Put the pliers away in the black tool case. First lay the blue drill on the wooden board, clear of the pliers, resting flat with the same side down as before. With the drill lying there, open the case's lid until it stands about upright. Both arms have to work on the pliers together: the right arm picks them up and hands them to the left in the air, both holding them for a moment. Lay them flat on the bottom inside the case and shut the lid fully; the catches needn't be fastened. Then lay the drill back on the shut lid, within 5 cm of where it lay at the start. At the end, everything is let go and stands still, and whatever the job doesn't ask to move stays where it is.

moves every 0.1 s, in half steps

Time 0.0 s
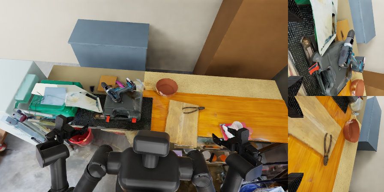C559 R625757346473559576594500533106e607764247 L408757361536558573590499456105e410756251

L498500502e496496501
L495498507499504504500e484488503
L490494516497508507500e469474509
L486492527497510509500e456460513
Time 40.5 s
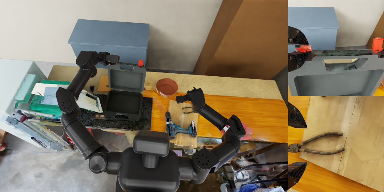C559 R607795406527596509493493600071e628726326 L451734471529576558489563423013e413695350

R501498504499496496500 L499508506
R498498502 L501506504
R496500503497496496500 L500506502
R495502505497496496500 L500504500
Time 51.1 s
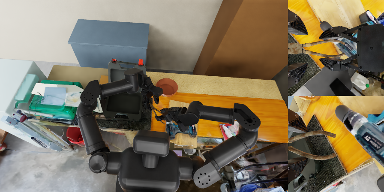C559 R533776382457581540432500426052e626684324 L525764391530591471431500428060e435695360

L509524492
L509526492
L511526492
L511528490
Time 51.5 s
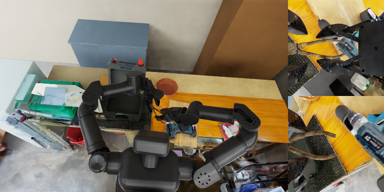C559 R533776382457581540432500426052e626684324 L527769389530591471431500428060e436696361

L509528491
L507526493
L505514495498500502460
L504504497500500502460
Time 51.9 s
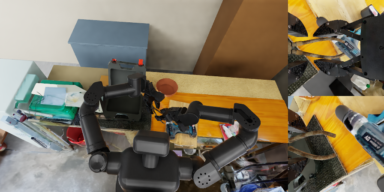C559 R533776382457581540432500426052e626684324 L528773388530591471431500428043e437698362

L502500502500500500460
L500500502500500500466
L500498502500500500466
L500498502500500500466
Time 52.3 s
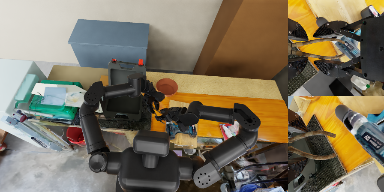C559 R533776382457581540432500426052e626684324 L528773388530591471431499428035e437698362

hold
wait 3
R500500502500500500527
R500500502500500500527
R500500500500500500525
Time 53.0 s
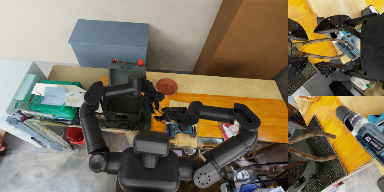C559 R534776383457581540432500427072e626684324 L528773388529591471431499428035e437698362

R499500496500500500511
hold
hold
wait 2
R503492495
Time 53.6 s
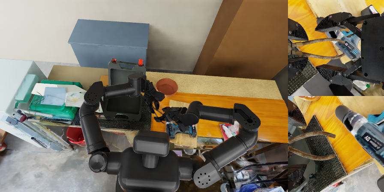C559 R534776382457581540432500427078e627684324 L528773388529591471431499428035e437698362

R507484493
R509482492
R507484493
R507486493
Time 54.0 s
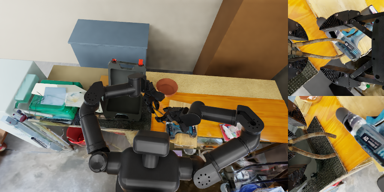C559 R535773381457581540432500427078e628683321 L528773388529591471431499428035e437698362

R507486495
R505488495
R507484493 L498492500
R511480490 L498484502
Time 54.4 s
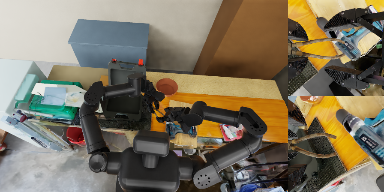C559 R537770379457581540432500427078e630683318 L528773388529591471431499428035e437698362

R513474490 L496478503
R512474488 L497476505
R505484493 L497484505
R502494500 L500492502
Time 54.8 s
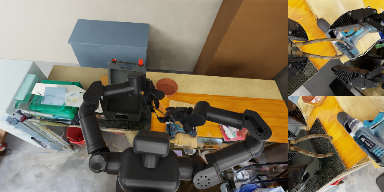C559 R539766378457581540432500427078e632682315 L528770388529591471430499428035e436697361

hold
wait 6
L477512520498492498490e483504497
L415542566495470493490e443516485
L330582617490442485490e395532464
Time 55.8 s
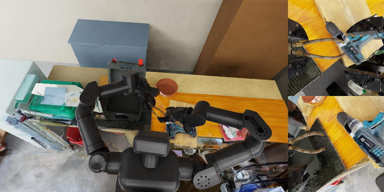C559 R539766378457581540432500427078e632682315 L517773397539588474441501419035e429698358

L257612628487424484490e369544444
L223622604490420485490e373546429
L245608562494430489490e397540427
L326572524497454492490e435526448
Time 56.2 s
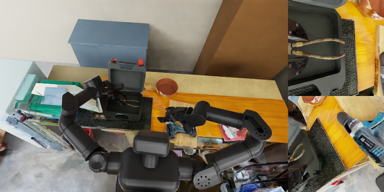C559 R539766378457581540432501427078e632682315 L467794417557582495489501401035e406706346

L429532501497482496490e476512479
L489508498
L504502497
L502504498
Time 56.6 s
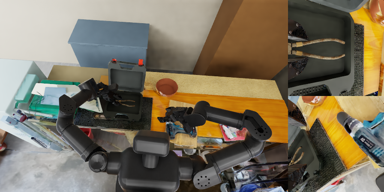C559 R539766378457581540432501427078e632682315 L462796417558582497494500400035e404707344

L502504498
L502504498
L502502498
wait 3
L500512500
L500524500
L498532498
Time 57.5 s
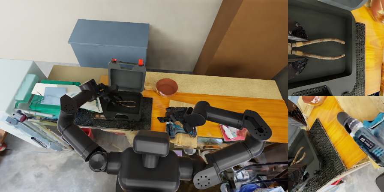C559 R539766378457581540432501427078e632682315 L462799417558581496493500400035e404708345

L498532498
L498522500
L498516500
L498516500
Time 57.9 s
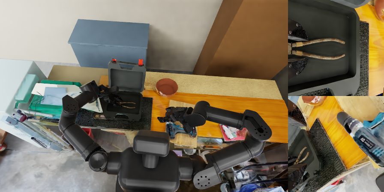C559 R539766378457581540432501427078e632682315 L462803416558581496493500400035e405710345

L498510500500498502522
L496504501500498502522
L498500500500500500519
L496502499500500500508
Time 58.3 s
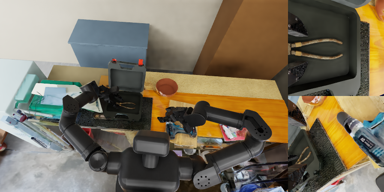C559 R539766378457581540432501427078e632682315 L463804417558581497494501400054e406711346

L496502499
L496504499
hold
hold
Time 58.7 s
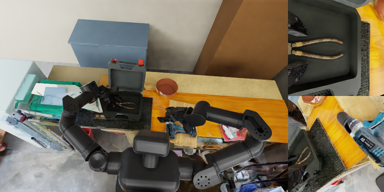C559 R539766378457581540432501427078e632682315 L462804416558582497494500400055e405711345

L494490501
L490478502
L488470502
L488470502
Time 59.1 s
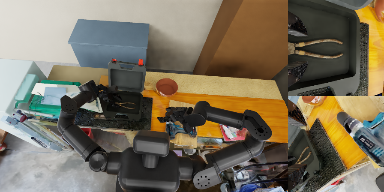C559 R539766378457581540432501427078e632682315 L460800417558582497494500400055e404709344

L488472502
L490474502
L496472501500500500479
L500470500500500500479
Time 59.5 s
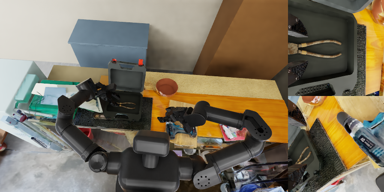C559 R539766378457581540432501427078e632682315 L458795417558582497494500400045e402707343

L502468500500500500484
L500468500500500500494
L502468502
L502468502
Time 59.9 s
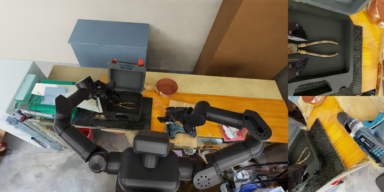C559 R539766378457581540432501427078e632682315 L458789417557582497494500400035e401704341

L502466502
L502466502
L502466502
L502466500
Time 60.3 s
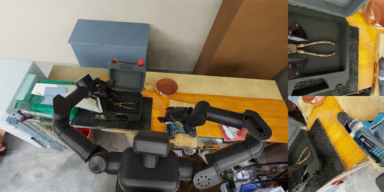C559 R539766378457581540432501427078e632682315 L458783417557582497494500400035e401702340

L502466502
L502468502
L502480502
L502490500
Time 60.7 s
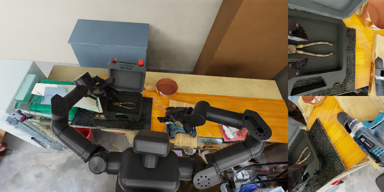C559 R539766378457581540432501427078e632682315 L458779417557582497494500400035e400700339

L502496498
hold
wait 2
L494480527509500505500e507492507
L475428595527500518500e528470522
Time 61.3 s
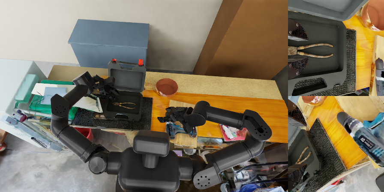C559 R539766378457581540432501427078e632682315 L457776421554584500494504400035e402698340

L456350669551500530500e553442538
L454272702567498536500e569420539
L455234686567494536500e576414530
L467246637557492529500e570424519
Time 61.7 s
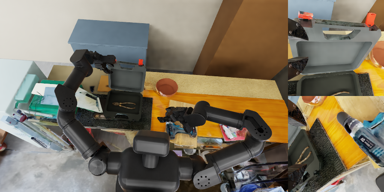C559 R539766378457581540432501427078e632682315 L448732457532587538490543410035e414685347

L480324578537492518500e546450507
L493424530515496508500e518480501
L497486507
hold
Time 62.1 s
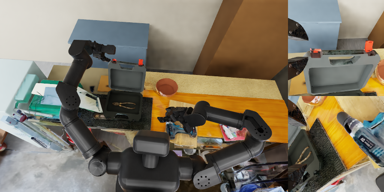C559 R539766378457581540432501427078e632682315 L446716463526583549490553416035e419679348

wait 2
L501512506
L506522513
L508526515
L510524515
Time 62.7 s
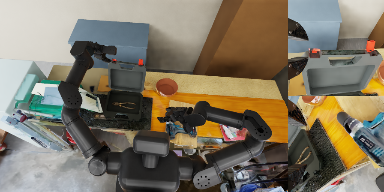C559 R539766378457581540432501427078e632682315 L447720466526583549490553416035e420681349

L508524515
L510526515
L508520511
L508518511
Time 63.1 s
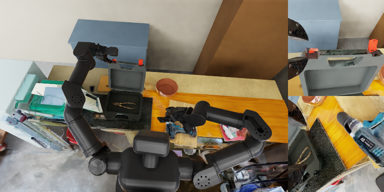C559 R539766378457581540432501427078e632682315 L448725468526583549490553416035e422683352

L508520515
L510526515
L510526515
L510524515
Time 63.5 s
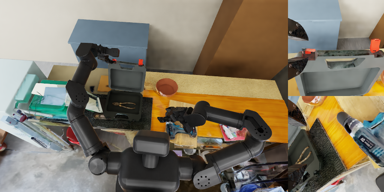C559 R539766378457581540432501427078e632682315 L449729471526583549490553416035e425686354

L510524515
L508520511
L505510505502500500488
L502500502502500500488
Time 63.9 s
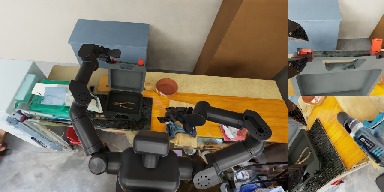C559 R539766378457581540432501427078e632682315 L451733473526583549490553416029e427688356

L500498498500500500491
hold
hold
hold
hold
